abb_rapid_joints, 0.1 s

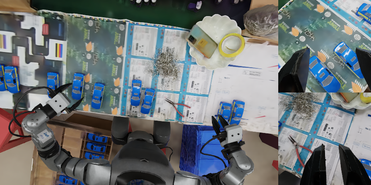R joints 15 -49 -59 -48 34 85 57, 189 -267 183, 65 29 -71, 37 -93 -3, 18. L joints 12 62 48 -21 -16 45 -80, 221 277 172, 52 -49 -70, -72 -70 -5, 61. Camera 363 53 804, -18 -2 -98, 12 -99 0
T_ROB_R: MoveAbsJ [15.2,-48.8,-58.8,-48.3,34.4,84.6,57.3], vmax, fine, tool0;
T_ROB_R: g_MoveTo 17.7;
T_ROB_L: MoveAbsJ [12.3,61.5,47.6,-21.0,-15.6,44.7,-80.3], vmax, fine, tool0;
T_ROB_L: g_MoveTo 61.3;

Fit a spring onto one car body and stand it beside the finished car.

T_ROB_R: MoveAbsJ [10.0,-52.6,-52.8,-48.0,34.9,89.7,53.6], vmax, fine, tool0;
T_ROB_R: g_MoveTo 17.2;
T_ROB_L: MoveAbsJ [13.0,65.2,45.0,-16.4,-16.5,35.2,-83.2], vmax, fine, tool0;
T_ROB_L: g_MoveTo 61.0;
